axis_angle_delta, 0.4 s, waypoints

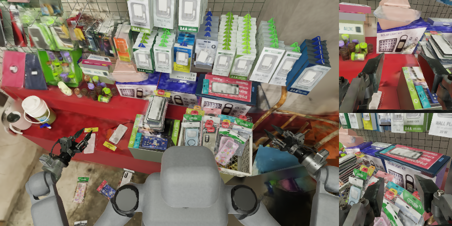R 314 -404 624, 81 52 -27, 54 -84 0, 45. L 310 475 580, 91 -34 -25, -31 -94 12, 48. Camera -93 41 1512, 48 2 -88, 2 -100 -2

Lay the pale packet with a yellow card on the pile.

right position: 1.4 5.2 1.3; rotation: 0.08 0.06 0.99 12.1; gripper: 4.4
left position: 1.4 4.5 -11.7; rotation: -0.81 0.36 0.46 25.3; gripper: 4.6
